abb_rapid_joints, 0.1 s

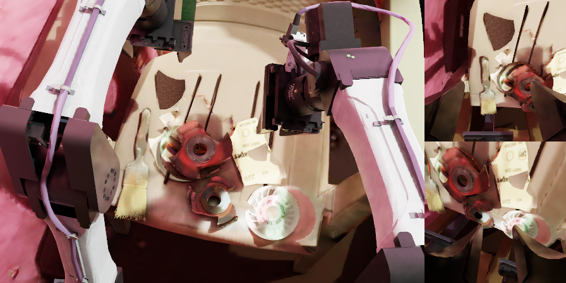R joints 9 90 75 -57 -17 8, 302 -80 161, 26 34 -90, 11 -94 -32, 38. L joints -8 115 114 -70 -3 -5, 420 130 185, 32 1 -95, -3 -100 -2, 84. Camera 13 1 801, 37 3 -93, 7 -100 0
T_ROB_R: MoveAbsJ [8.6,89.9,75.3,-56.6,-17.1,7.8], vmax, fine, tool0;
T_ROB_R: g_MoveTo 38.4;
T_ROB_L: MoveAbsJ [-7.5,115.3,114.4,-70.4,-3.0,-5.3], vmax, fine, tool0;
T_ROB_L: g_MoveTo 84.0;

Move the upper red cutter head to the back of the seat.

T_ROB_R: MoveAbsJ [5.2,98.0,77.1,-57.4,-32.4,0.6], vmax, fine, tool0;
T_ROB_R: g_MoveTo 37.6;
T_ROB_L: MoveAbsJ [-7.8,116.5,114.4,-72.8,-2.1,-6.8], vmax, fine, tool0;
T_ROB_L: g_MoveTo 84.4;
